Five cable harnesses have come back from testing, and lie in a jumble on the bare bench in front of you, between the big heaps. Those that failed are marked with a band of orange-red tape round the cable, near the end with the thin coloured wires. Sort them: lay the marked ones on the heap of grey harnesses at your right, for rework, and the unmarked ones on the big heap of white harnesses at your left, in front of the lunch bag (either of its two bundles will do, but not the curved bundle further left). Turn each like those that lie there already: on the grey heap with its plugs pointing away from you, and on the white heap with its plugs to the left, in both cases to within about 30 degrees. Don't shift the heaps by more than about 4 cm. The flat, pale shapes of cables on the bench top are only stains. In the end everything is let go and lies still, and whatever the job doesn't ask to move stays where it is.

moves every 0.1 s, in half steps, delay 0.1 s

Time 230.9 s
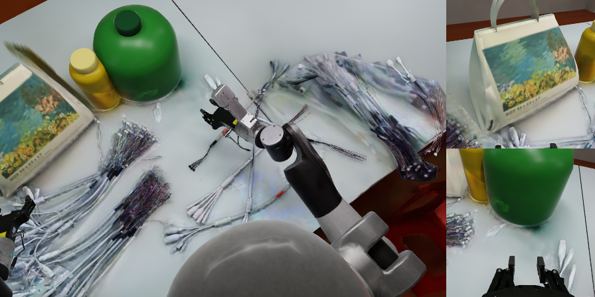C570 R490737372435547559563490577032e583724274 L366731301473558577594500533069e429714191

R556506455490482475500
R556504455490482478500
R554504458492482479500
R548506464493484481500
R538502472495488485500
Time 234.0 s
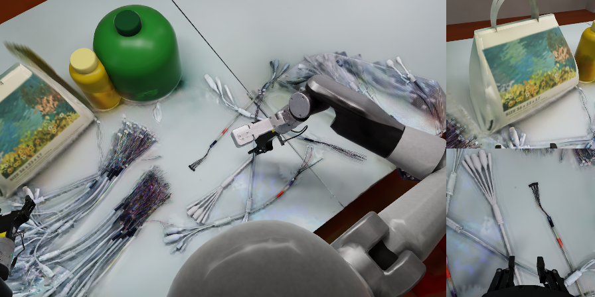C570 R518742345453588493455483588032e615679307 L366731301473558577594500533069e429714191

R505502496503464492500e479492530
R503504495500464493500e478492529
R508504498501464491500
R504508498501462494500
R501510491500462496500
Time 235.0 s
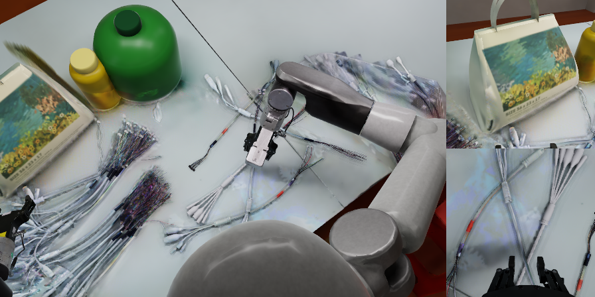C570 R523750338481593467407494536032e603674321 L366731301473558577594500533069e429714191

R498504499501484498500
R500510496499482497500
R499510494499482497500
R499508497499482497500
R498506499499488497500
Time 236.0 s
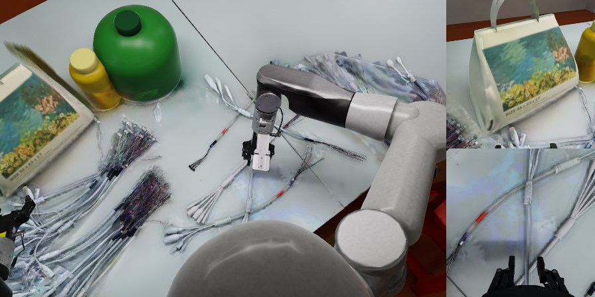C570 R523755336494593463401498512032e595671327 L366731301473558577594500533069e429714191

hold
hold
R496528491
R495556481
R498562473
R500540481
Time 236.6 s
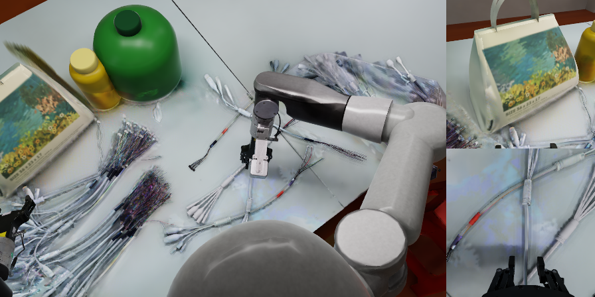C570 R522761335494593464401498511032e593672327 L366731301473558577594500533069e429714191

R500520488e490488508
R499522490e489486510
R498524496
R496522495
R499516494
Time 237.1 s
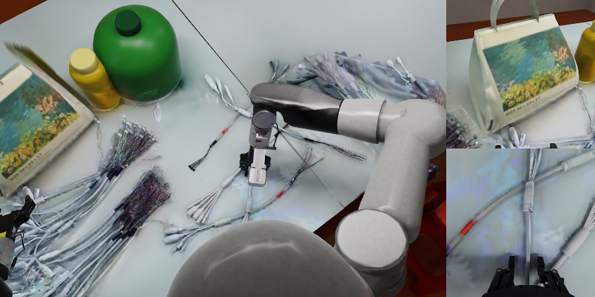C570 R522768332494593463401498511032e591672328 L366731301473558577594500533069e429714191

R500510496500500500467
R502504497500500500467
R502502497501500498481e496492502
R501502498500500500494e496492502
R500500500500500500494
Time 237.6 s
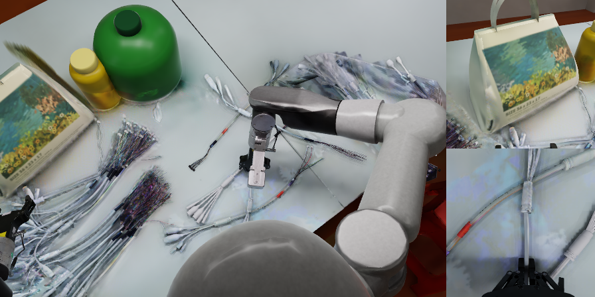C570 R522770331494593463401498511006e591672329 L366731301473558577594500533069e429714191

R500500500500500500494
R477464488498504499494
R456430475497508501494
R429422470500510504494
R422432466498512503494
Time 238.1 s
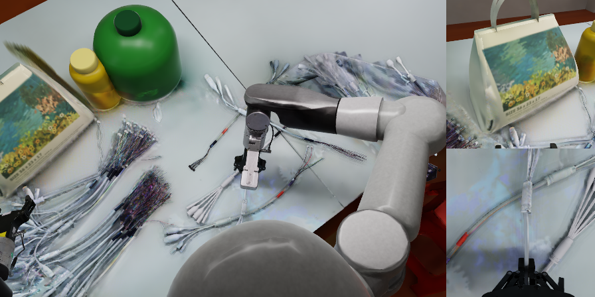C570 R516761327493592462401499516006e590670329 L366731301473558577594500533069e429714191

R449462476
R483486494e491486506
Re498486503
R498496503
hold
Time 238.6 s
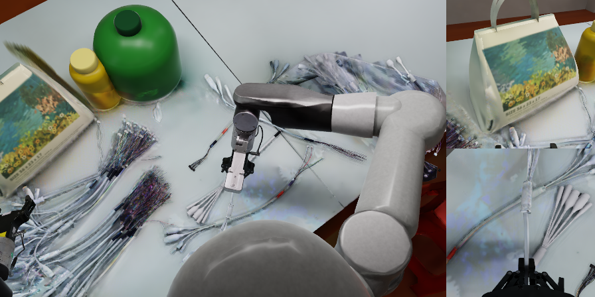C570 R509755324491592461402499520006e587668331 L366731301473558577594500533069e429714191

hold
hold
hold
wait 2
R475492487499504502494
R449482473498510503494
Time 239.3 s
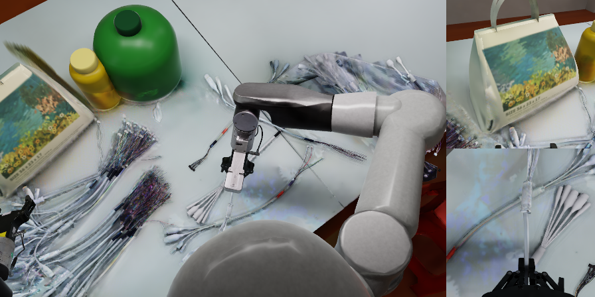C570 R508754323490592461402498521006e586668331 L366731301473558577594500533069e429714191

R436478467498510503494
R437484468496510502494
R435488464496512502494e459494512
R437492466498512503494e459492512
R437492468498510503494
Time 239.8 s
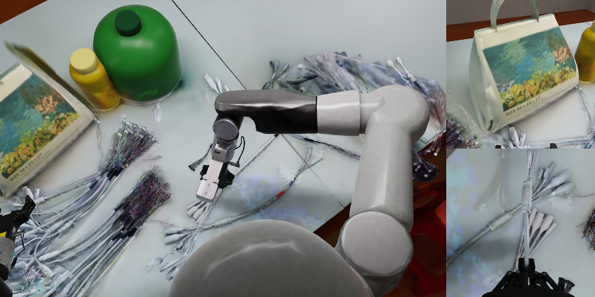C570 R492751315483590460405497532006e579669334 L366731301473558577594500533069e429714191

R437494466496510502494
R437496466496510502494
R438500464497510501494
R438500464497510501494
R436500463499510502494
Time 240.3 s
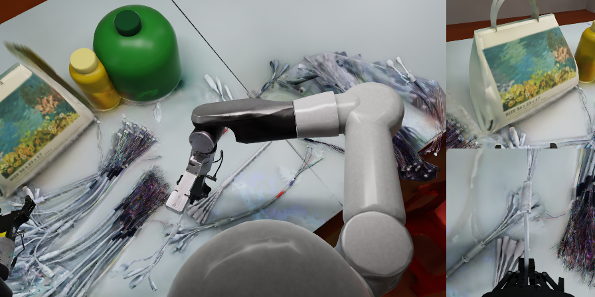C570 R476749307477589460409496542006e567671335 L366731301473558577594500533069e429714191

R438500464500510500494
R437500461498508499494
R436500463497508501494
R436502463500508500494
R436504463500508500494
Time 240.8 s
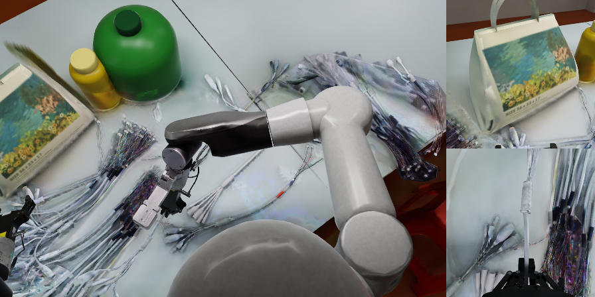C570 R459749298474589462414496550006e554674334 L366731301473558577594500533069e429714191

R437502461500506500494
R438502464501506498494
R434502462501506498494
R435504460500508500494
R437504461500508500494
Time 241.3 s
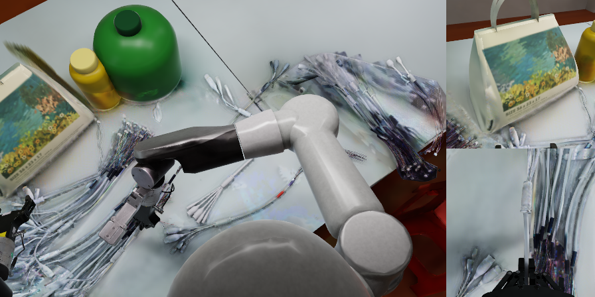C570 R443750289472589465417496556006e538677329 L366731301473558577594500533069e429714191

R437504461501506498494
R435504460501506498494
R435506460503508499494
R436508463503508499494
R440508460500506500494
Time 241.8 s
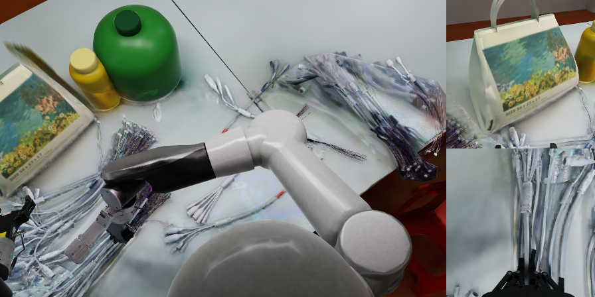C570 R427751281470590470422495562006e523679321 L366731301473558577594500533069e429714191

R464504475
R476516483500502500494
R473526486501504498494
R477530481
R480524483500502500494
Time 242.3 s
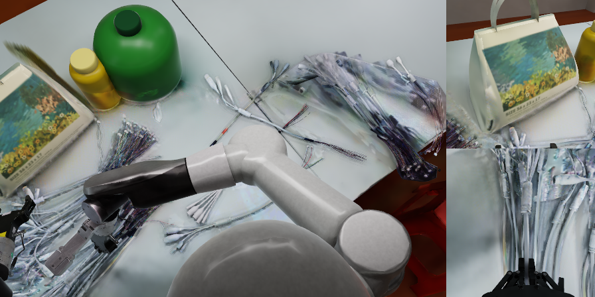C570 R417754276469591471424495565006e514681313 L366731301473558577594500533069e429714191

R485520491
R491514492
R498514496
R499516497
R501518498
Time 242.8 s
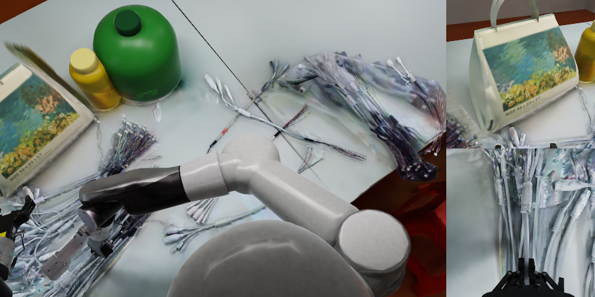C570 R414758274469590471424494565006e511683309 L366731301473558577594500533069e429714191

R501518498
R503520499
R504518500
R506512499
R504508500
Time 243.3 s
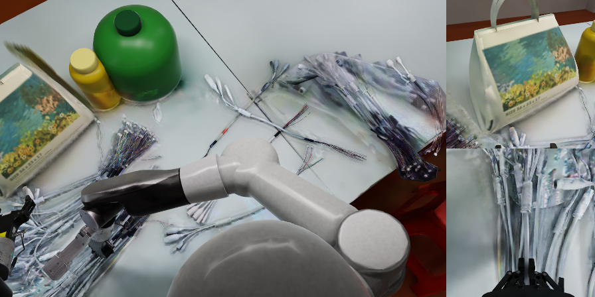C570 R414761274468590471424494565006e511684308 L366731301473558577594500533069e429714191

R504506500
R504506500
R504506500
R503506499
R503504499
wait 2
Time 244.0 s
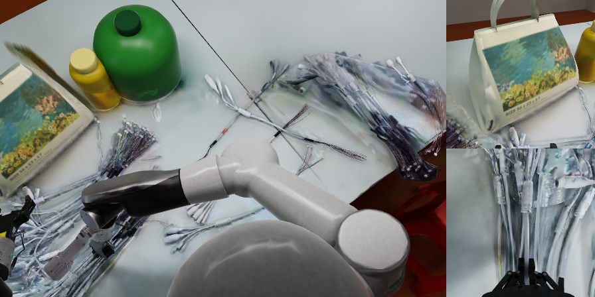C570 R414761274469591472425494565006e511684308 L366731301473558577594500533069e429714191

hold
R500500500501500498526
R500500500501500498526
R496496500499502502520
R497496501499502502505
hold
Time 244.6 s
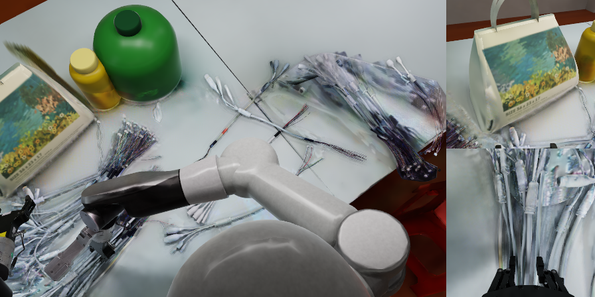C570 R415762274469591472425495566031e511684308 L366731301473558577594500533069e429714191

hold
hold
R506456506
R513412513
R504432517
R498476511
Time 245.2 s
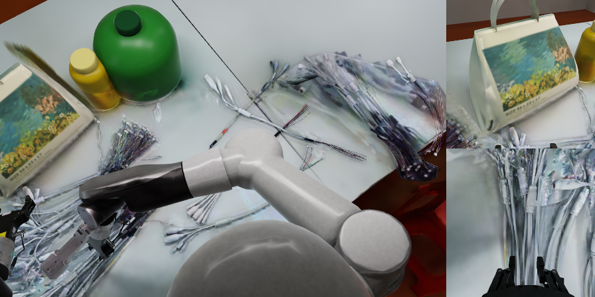C570 R416752275469591471425495566031e513681312 L366731301473558577594500533069e429714191

hold
hold
R530496509501504494500
R560494516504510490500
R561492519504510490500
R560496516503510492500
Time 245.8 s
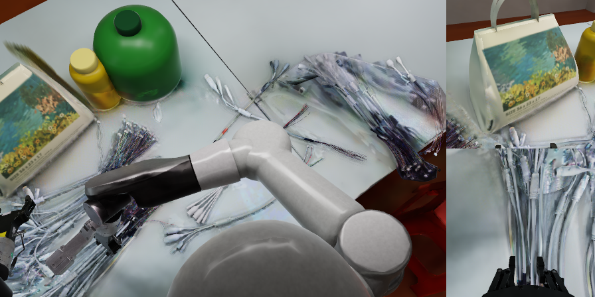C570 R424750277472593474428497569031e517680317 L366731301473558577594500533069e429714191

R565496517503510492500
R568498519502510489500
R568500519503510492500
R568500519501510494500
R569502517501510491500e550498526
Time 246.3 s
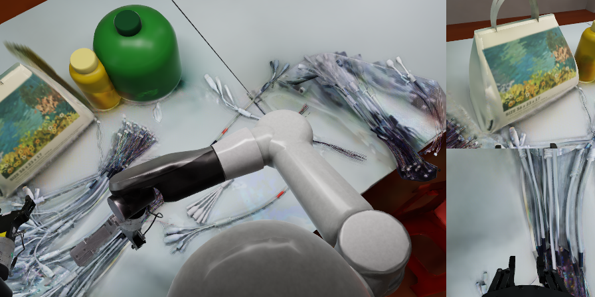C570 R441749282478595479435501576031e528680324 L366731301473558577594500533069e429714191

R568502519503508492500e546480528
R568502523503508495500
R569502526503508495500
R569502529504508493500
R569502526506510494500
